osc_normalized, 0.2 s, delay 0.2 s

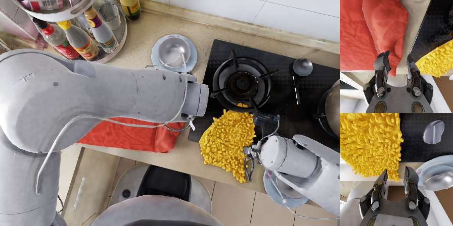R 283 -231 62, 3 -1 -100, 0 -100 1, 45. L 353 30 56, 0 -1 -100, 11 -99 1, 43. Camera 230 40 807, 16 4 -99, 24 -97 0

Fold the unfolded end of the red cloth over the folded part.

[0.000, 0.000, 0.000, 0.000, 0.000, 0.000, 0.23, 0.002, -0.006, -0.023, 0.000, 0.000, 0.000, 0.27]
